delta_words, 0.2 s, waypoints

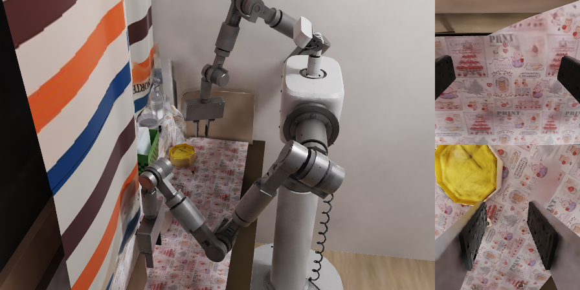R -71 1145 1764, -10 99 7, 95 8 29, 36. L -214 1207 1119, -2 100 1, 15 -1 99, 94. Camera 1303, 0 56 83, 100 0 0

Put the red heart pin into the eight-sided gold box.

R left 17 down 47 near 33 tipaway 1 cw 5 tipright 2 close 2
